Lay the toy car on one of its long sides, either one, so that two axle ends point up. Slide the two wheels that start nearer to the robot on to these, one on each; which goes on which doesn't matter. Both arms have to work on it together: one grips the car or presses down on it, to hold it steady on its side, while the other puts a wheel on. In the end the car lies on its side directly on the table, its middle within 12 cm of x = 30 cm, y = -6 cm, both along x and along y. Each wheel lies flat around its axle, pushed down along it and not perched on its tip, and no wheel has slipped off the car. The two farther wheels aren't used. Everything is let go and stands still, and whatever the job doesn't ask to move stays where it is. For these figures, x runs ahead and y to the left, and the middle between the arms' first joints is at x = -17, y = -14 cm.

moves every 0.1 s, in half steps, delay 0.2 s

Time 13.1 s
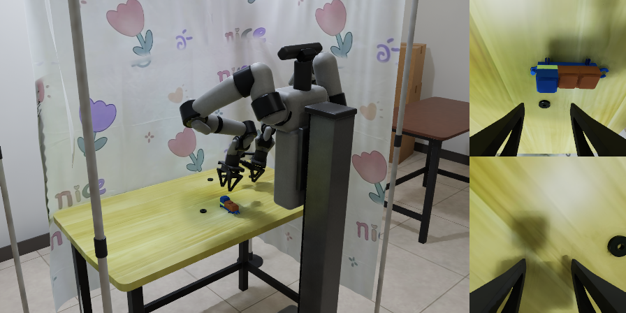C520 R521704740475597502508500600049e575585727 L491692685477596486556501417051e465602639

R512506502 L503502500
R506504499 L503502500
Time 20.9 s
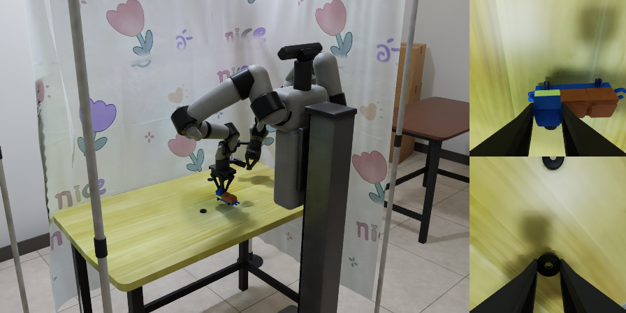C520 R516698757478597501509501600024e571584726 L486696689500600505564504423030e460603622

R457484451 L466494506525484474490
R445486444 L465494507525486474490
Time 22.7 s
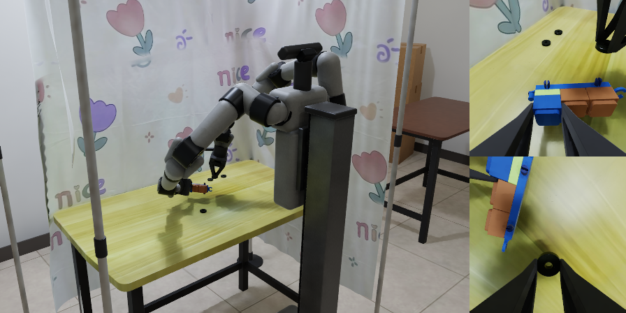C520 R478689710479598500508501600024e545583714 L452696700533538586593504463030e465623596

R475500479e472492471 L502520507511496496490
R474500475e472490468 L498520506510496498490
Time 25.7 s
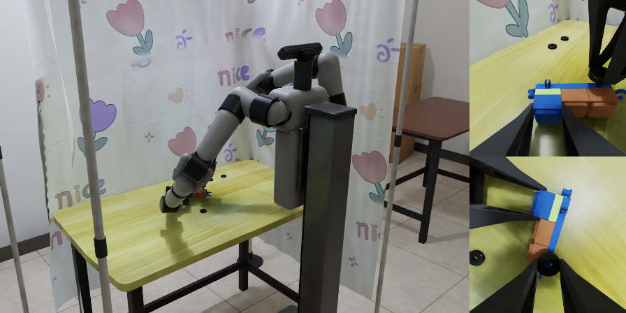C520 R467696703476597501509501600024e534589704 L451703702532525591594502467030e470635601

R504504498
R505508497
R504510498
R501508498
R499504502
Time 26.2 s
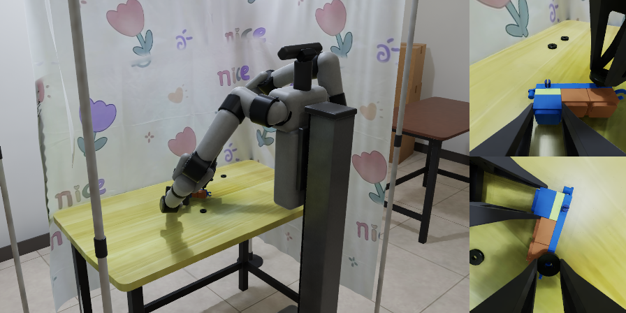C520 R468697702477597501509501600024e534589705 L451703702532525591594502467030e470635601

R499504502
hold
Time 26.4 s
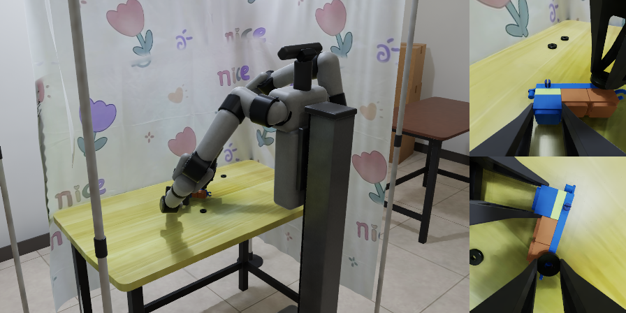C520 R468698702477597501509501600024e534590704 L451703702532525591594502467030e470635601

hold
hold
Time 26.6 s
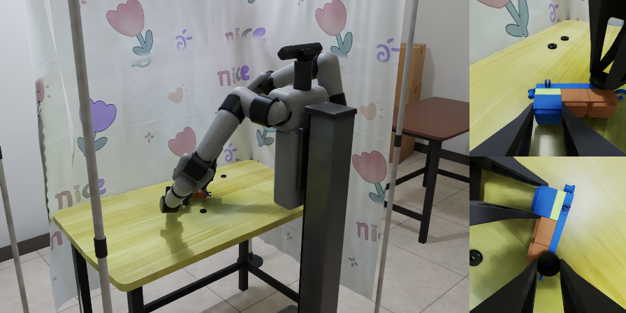C520 R468698702477597501509501600024e534590704 L451703702532525591594502467030e470635601

hold
R500506500
R499514502
R501512498500500500517
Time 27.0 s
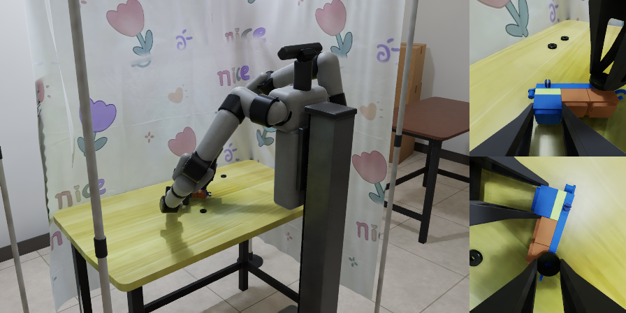C520 R468698702477597501509501600024e534590704 L451703702532525591594502467030e470635601

R501504498499500502517
R501500498499500502516
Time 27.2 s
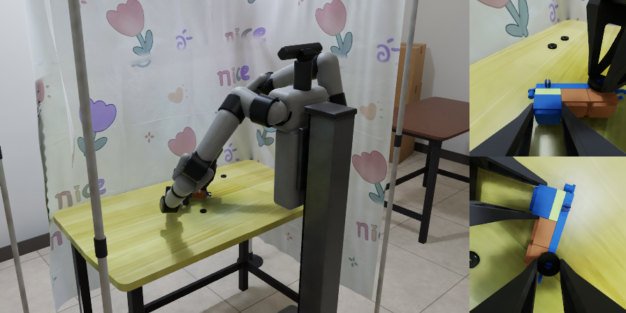C520 R468699702477597501509501600024e534591704 L451703702532525591594502467030e470635601

hold
hold
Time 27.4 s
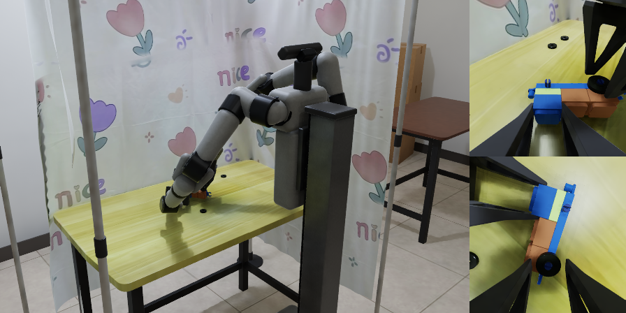C520 R468700702477597501509501600038e534591704 L451703702532525591594502467030e470635601

hold
hold
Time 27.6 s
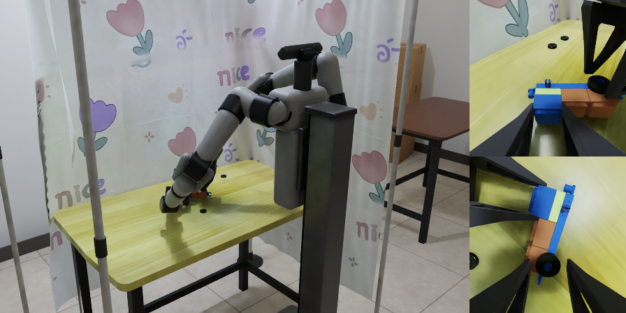C520 R468700703476597501509501600039e534591704 L451703702532526591594502467030e470635601

R500470497
R500438497
R496444473502492504505
R494466451502486510505
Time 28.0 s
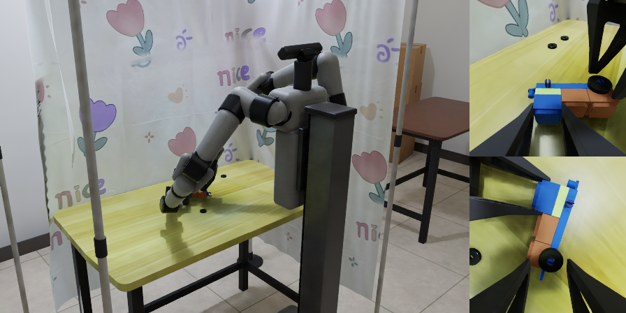C520 R469698701477597500508502600039e535589705 L451703702532526591594502467030e470635601

R502490439498486509500
R505500441501486508500
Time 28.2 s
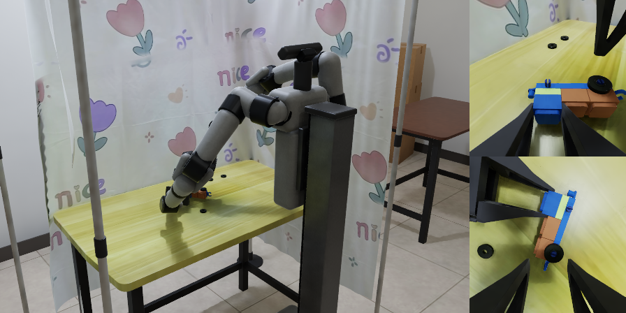C520 R468692699474597500505502600042e535584705 L451703702532526591594502467030e470635601

R502506442505484509500
R503510434504482511500
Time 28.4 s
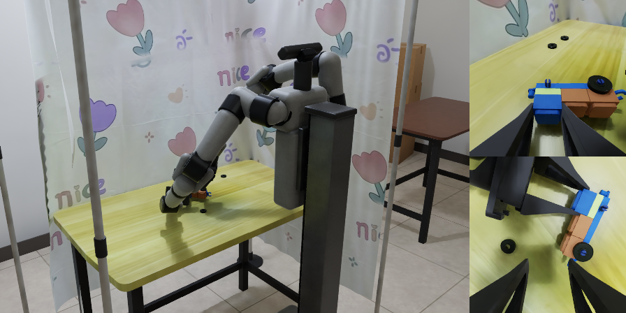C520 R469692690472596496499504600043e536584705 L451703702532526591594502467030e470635601

R501506446501488506500
R502514454501490506500e486504483
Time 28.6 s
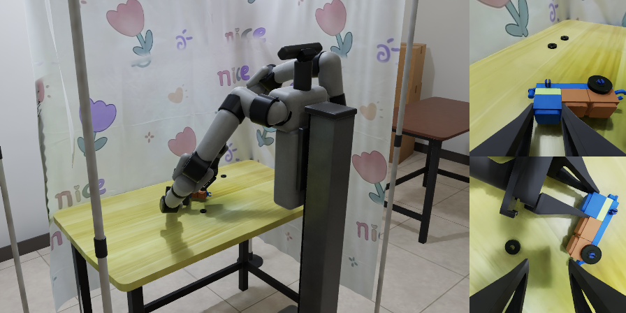C520 R469692686468595497494502600043e535584705 L451703702532526591594502467030e470635601

R500524456502490507500e485512480
R503524453501488506500
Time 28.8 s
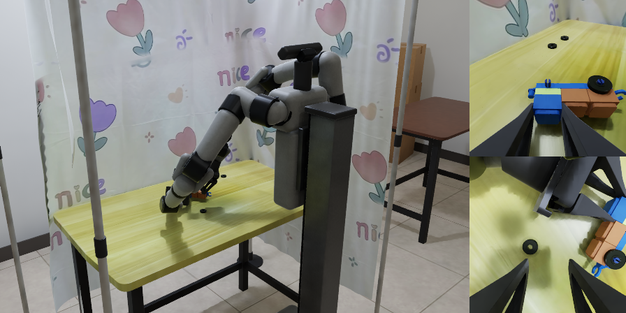C520 R469693680466594494489502599043e534584703 L451703702532526591594502467030e470635601

R497516453498490506500
R498520475499496504500
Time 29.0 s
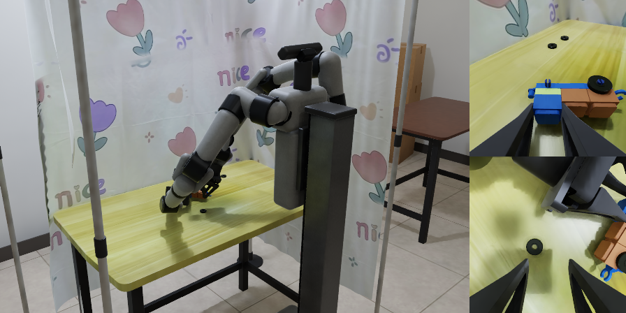C520 R470696677465593494486501599043e533585702 L451703702532526591594502467030e470635601

R501526493
R498524499
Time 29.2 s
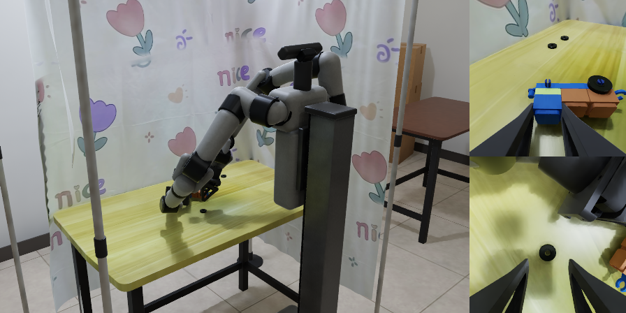C520 R470698672463592491483502598043e532587701 L451703702532526591594502467030e470635601

R496518499
R498514496
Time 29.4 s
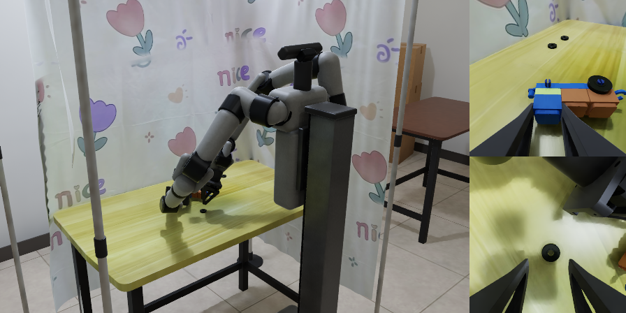C520 R470700672463593491483502598043e532589701 L451703702532526591594502467030e470635601

R497512497
R497512497
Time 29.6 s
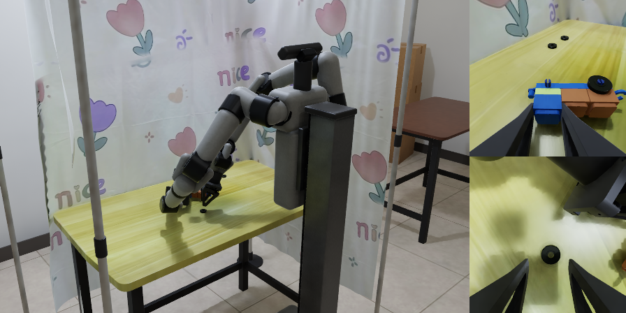C520 R470702672463592491483502598043e532591701 L451703702532526591594502467030e470635601

R497512497502498501500
R497512497
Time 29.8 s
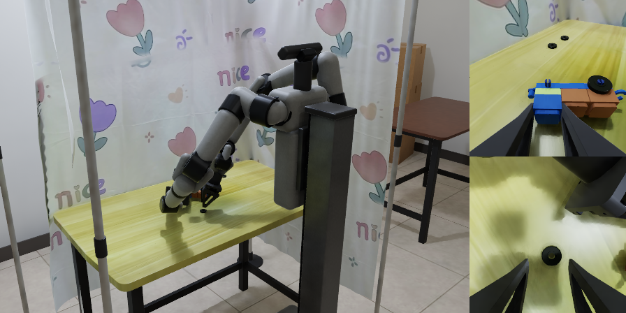C520 R470703672463592491483502598043e531592700 L451703702532526591594502467030e470635601

R497508497
R497502497
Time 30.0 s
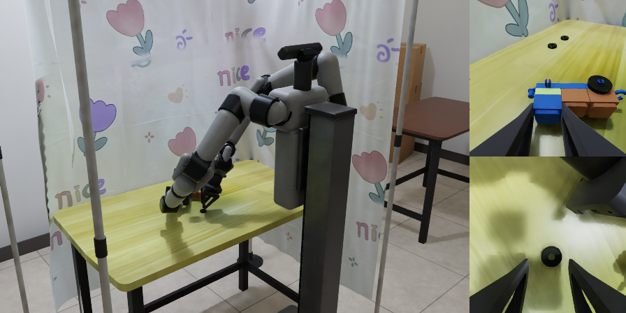C520 R470704672463592492482502598043e531593700 L451703702532526591594502467030e470635601

hold
hold
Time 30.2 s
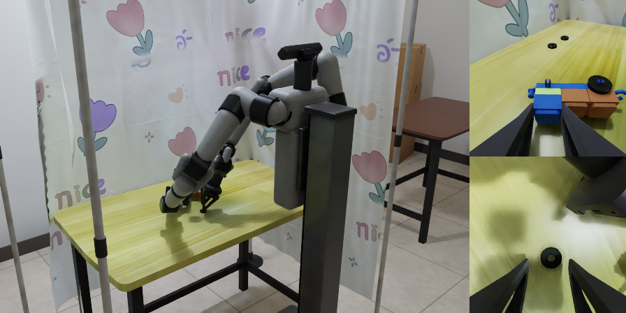C520 R470705672463592492482502598043e531594700 L451703702532526591594502467030e470635601

hold
R494506501
R494512501
R496516502
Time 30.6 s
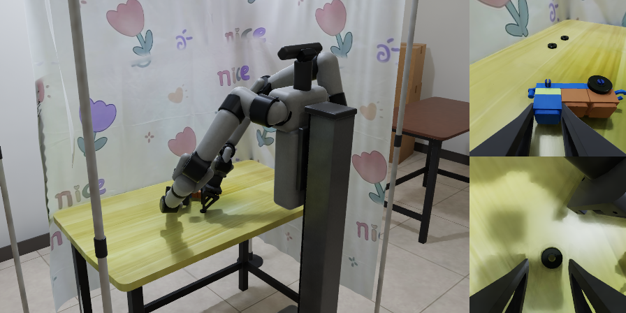C520 R470705671463592492482502598043e531594700 L451703702532526591594502467030e470635601

R498514499
R497512497
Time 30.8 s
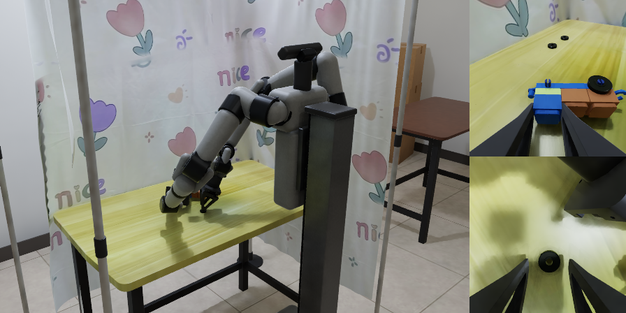C520 R469706672462592492482501598043e531595699 L451703702532526591594502467030e470635601

R498514499
R498514499
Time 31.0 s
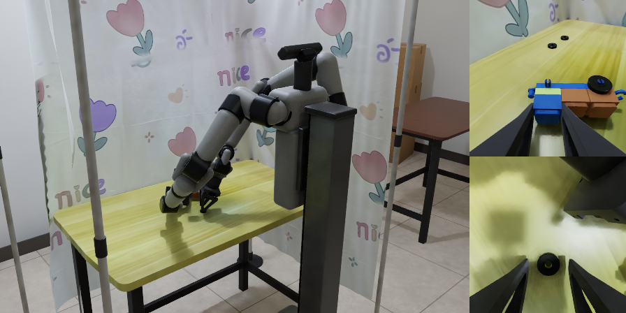C520 R468707672462592492482501598043e531596699 L451703702532526591594502467030e470635601

R500508497
R501502496
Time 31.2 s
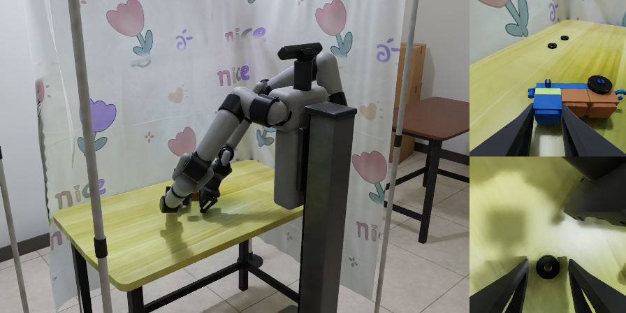C520 R468709672462592492482501598043e531597699 L451703702532526591594502467030e470635601

Re503508505
Re503508505
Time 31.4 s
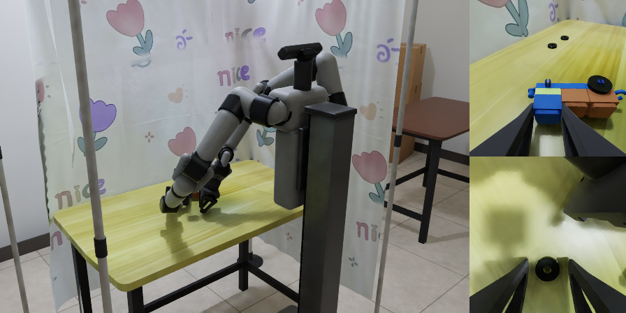C520 R468709672462592492482501598043e531598699 L451703702532526591594502467030e470635601

hold
R502502504
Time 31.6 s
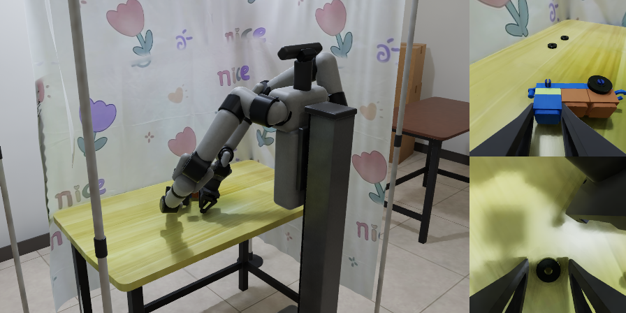C520 R468709672461592492481501598043e531598699 L451703702532526591594502467030e470635601

hold
hold
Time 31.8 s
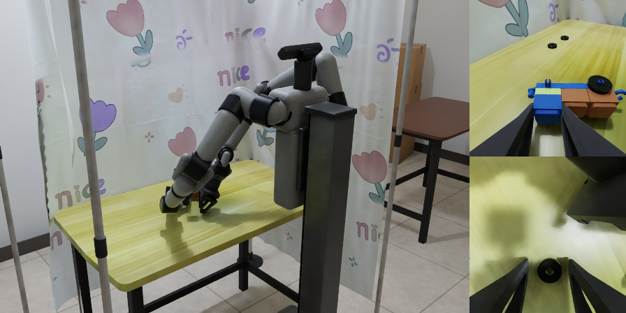C520 R468709672462592491481501598043e531599699 L451703702532526591594502467030e470635601

hold
hold
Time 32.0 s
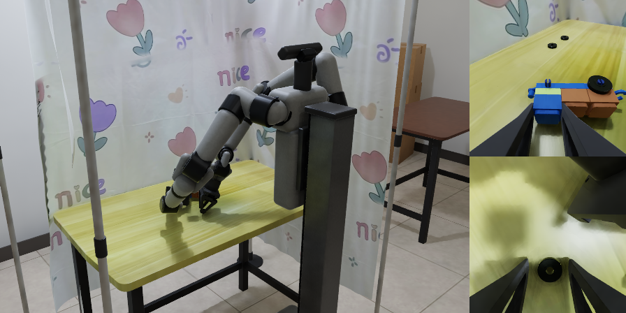C520 R468709672462592491481502598043e531599699 L451703702532526591594502467030e470635601

hold
hold
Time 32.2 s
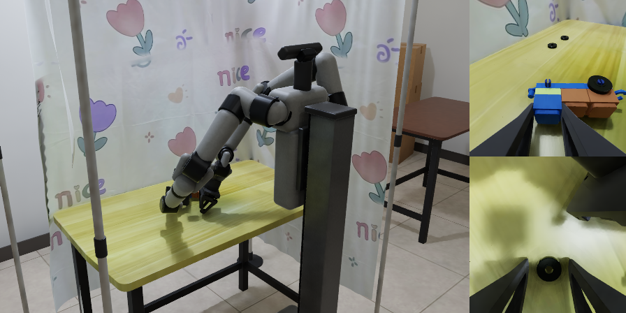C520 R468710672462592492482501598043e531599699 L451703702532526591594502467030e470635601

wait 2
R502500501
R500502503
R499502504500500500460
R500500500500500500460
R500500500500500500471
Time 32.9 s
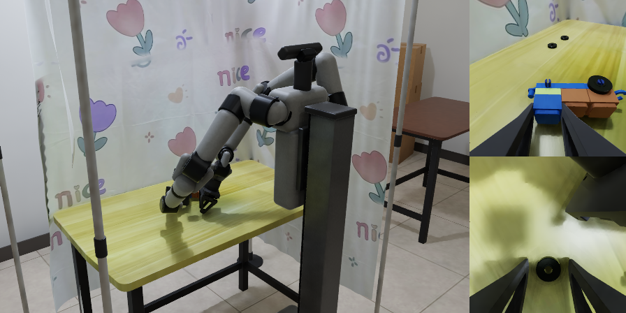C520 R468710672462592492482501598037e531599699 L451703702532526591594502467030e470635601

R500500500500500500476
R500500500500500500476
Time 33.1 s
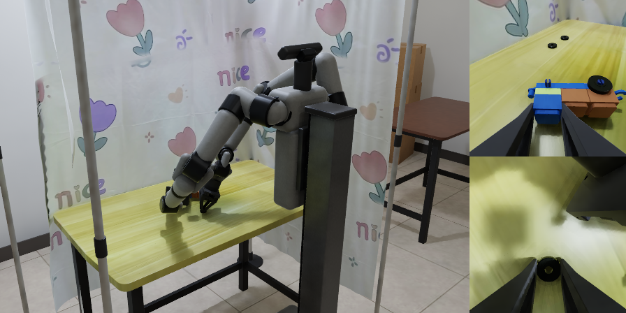C520 R468710672462592492482502598025e531599699 L451703702532526591594502467030e470635601

R500500500500500500476
R500466503
R500434503
R485414534
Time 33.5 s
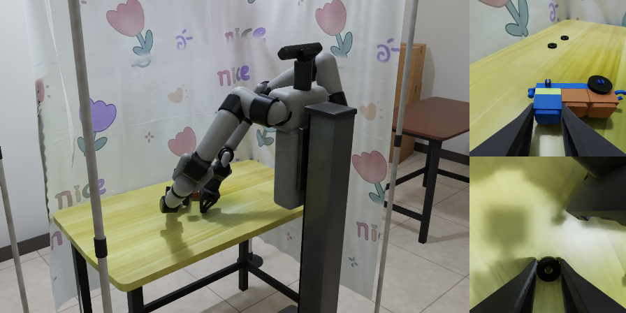C520 R468709672462592491482502598025e531598700 L451703702532526591594502467030e470635601

R474418562
R473446579
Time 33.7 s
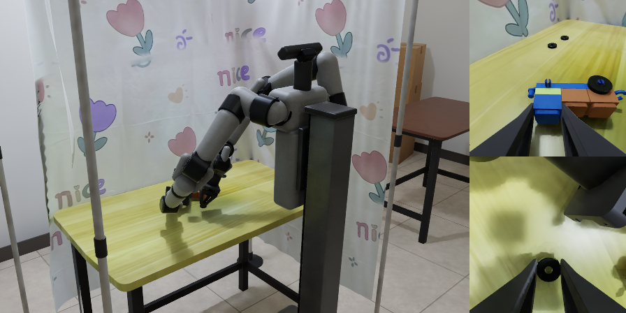C520 R468702672462592491481502598025e532592701 L451703702532526591594502467030e470635601

R472470581
R472484571
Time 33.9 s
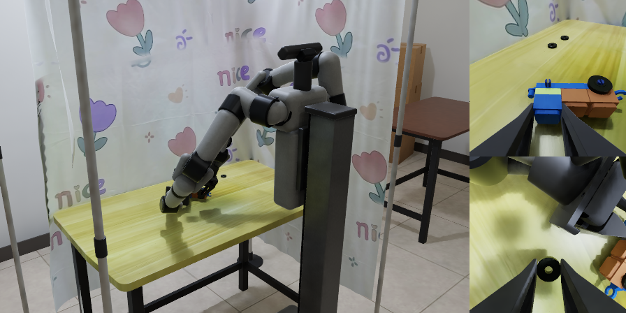C520 R465695678462592491481502598025e533586702 L451703702532526591594502467030e470635601

R481488541
R478486545
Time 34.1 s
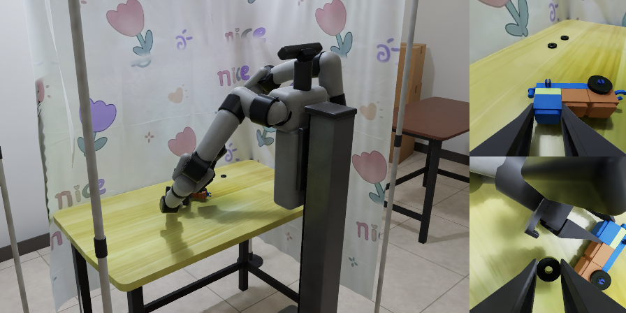C520 R463693685463592492482502598025e533584702 L451703702532526591594502467030e470635601

R475484552
R469482568
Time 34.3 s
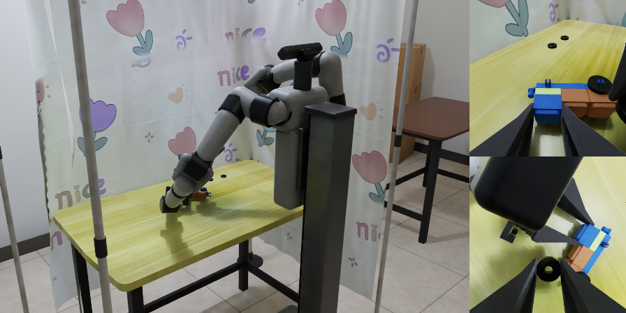C520 R461692690462592492482501598025e534584702 L451703702532526591594502467030e470635601

R479486547
R483492536
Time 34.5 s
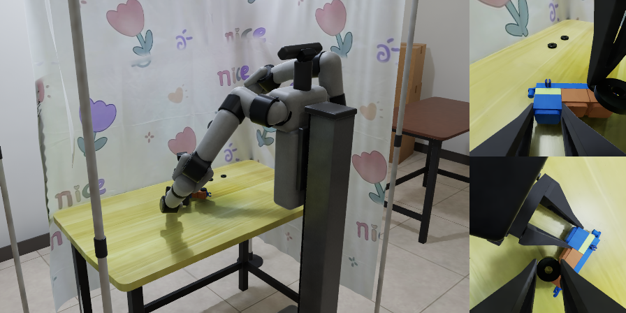C520 R458691695463592491482502598025e534584702 L451703702532526591594502467030e470635601

R483496530
R478494536
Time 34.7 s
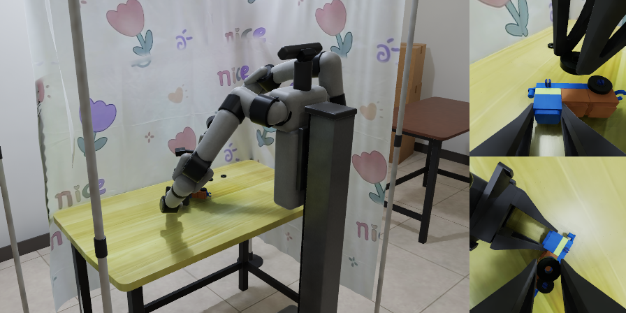C520 R456689702462592493483501599025e533584702 L451703702532526591594502467030e470635601

R484496528
R492500509
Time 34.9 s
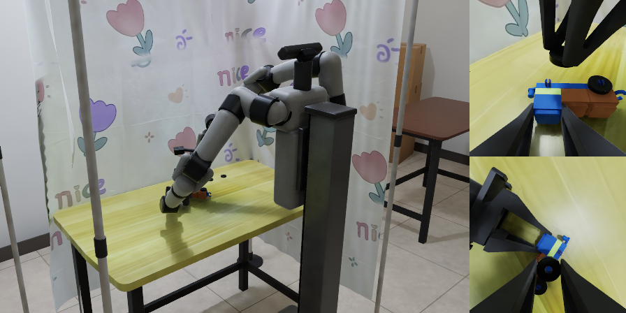C520 R454689705462592493482500598025e533584702 L451703702532526591594502467030e470635601

R497510497
R499520492
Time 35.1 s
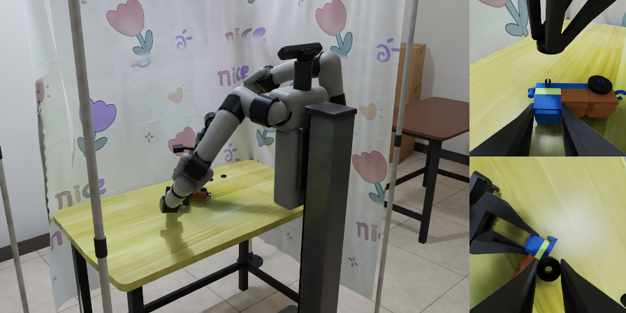C520 R453688709462592493483500599025e533585702 L451703702532526591594502467030e470635601

R499520494
R498516493e502520507
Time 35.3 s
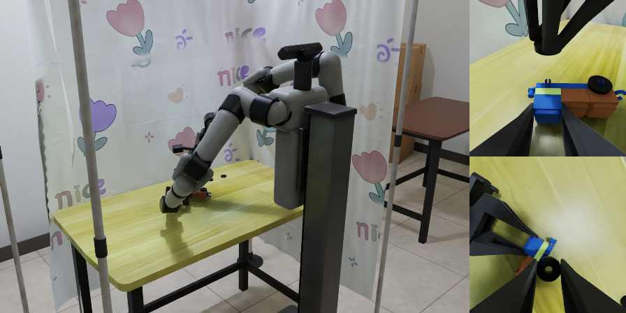C520 R453689709462592493483500598025e532586701 L451703702532526591594502467030e470635601

R500514497e502518507
R501516496
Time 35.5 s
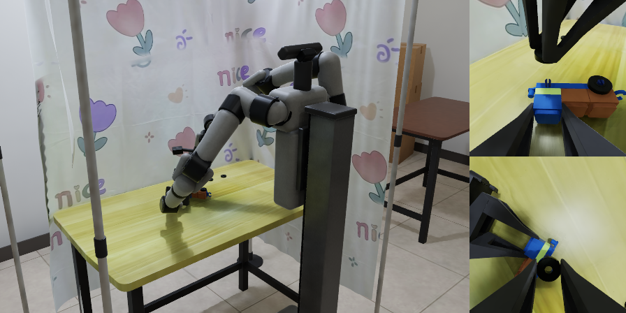C520 R453691708462592492482501598025e532587701 L451703702532526591594502467030e470635601

R502516504
R502514504
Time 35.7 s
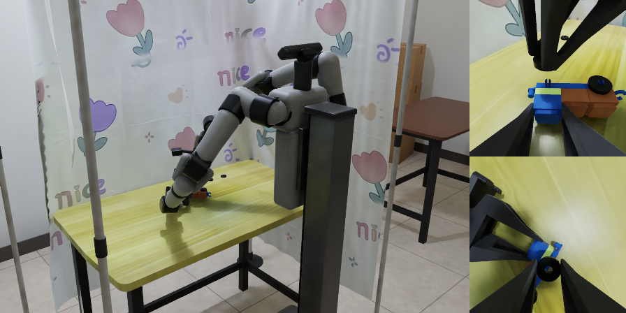C520 R452692707462592491482502598025e532589702 L451703702532526591594502467030e470635601

R500508497
R499504494
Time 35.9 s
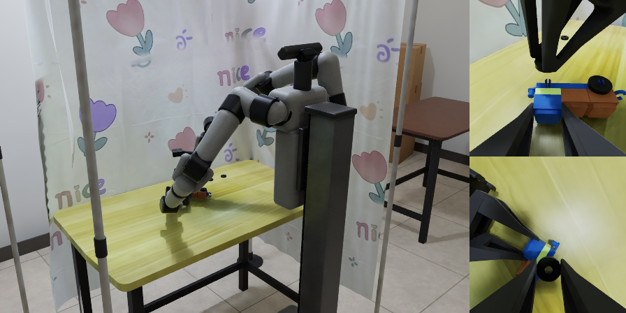C520 R452693708462592492483502598025e532590702 L451703702532526591594502467030e470635601

hold
hold
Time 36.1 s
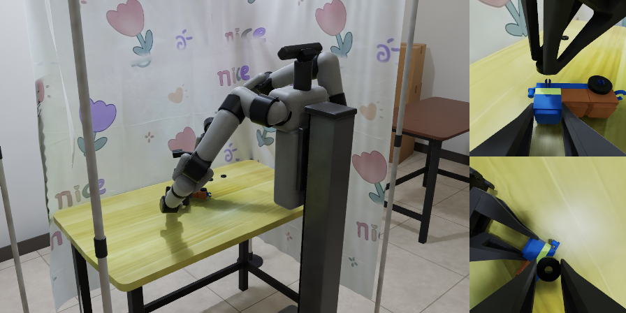C520 R453694708462592492483502598025e532590702 L451703702532526591594502467030e470635601

hold
hold
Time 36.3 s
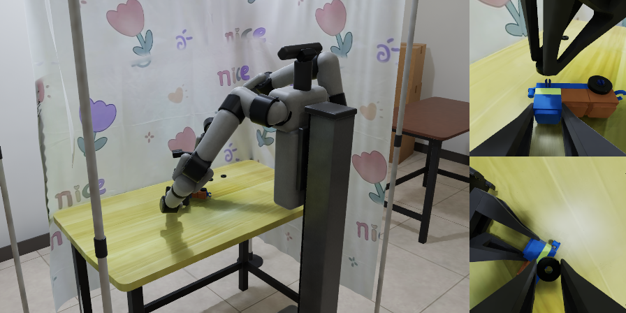C520 R453694708462592492482502598025e532590702 L451703702532526591594502467030e470635601

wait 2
R500506500
R500510500
R500514497
R499514494
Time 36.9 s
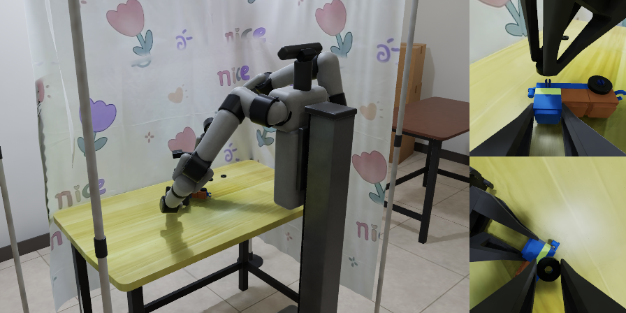C520 R453694708462592492482501598025e532591702 L451703702532526591594502467030e470635601

R499512494
R498506496
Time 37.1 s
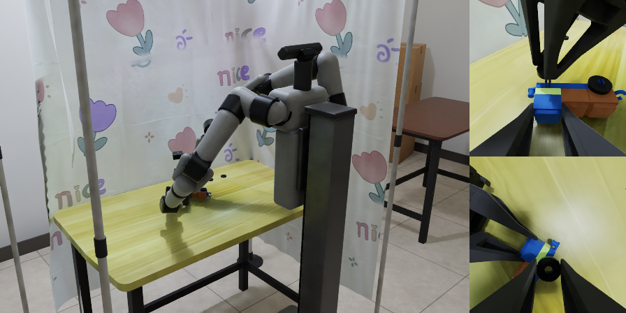C520 R453696708463592492482501598025e532592702 L451703702532526591594502467030e470635601

hold
hold
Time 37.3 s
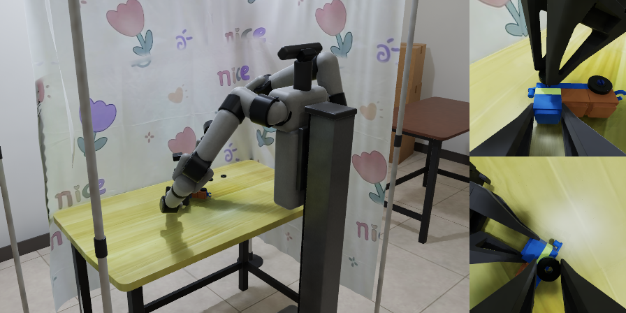C520 R453697708463593492482502598025e532593701 L451703702532526591594502467029e470635601

hold
hold
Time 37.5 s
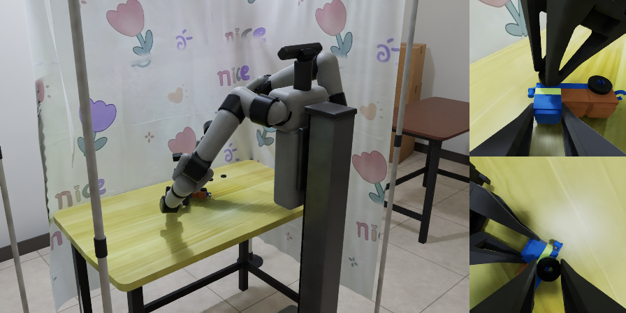C520 R453697708463592492482501598025e532593701 L451703702532526591594502467029e470635601

R497502500
R498506499
R498508499
R500506497
